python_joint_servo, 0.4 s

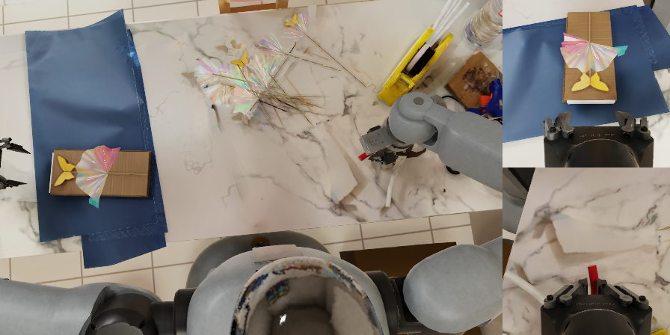R joints -4 21 -64 114 -6 -26 -63, 309 -277 52, -3 8 -100, 95 30 0, 14. L joints 142 12 -64 -61 -32 -37 67, 346 559 94, -5 -42 -91, -99 11 0, 73. Camera 89 39 1271, 17 -2 -98, -9 -100 0
right.servo_j([-0.077, 0.365, -1.115, 1.994, -0.104, -0.462, -1.091])
right.gripper.move(0.014)
left.servo_j([2.474, 0.207, -1.112, -1.063, -0.567, -0.646, 1.169])
left.gripper.move(0.073)

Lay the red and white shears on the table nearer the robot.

right.servo_j([-0.077, 0.534, -1.110, 1.993, -0.102, -0.621, -1.110])
right.gripper.move(0.000)
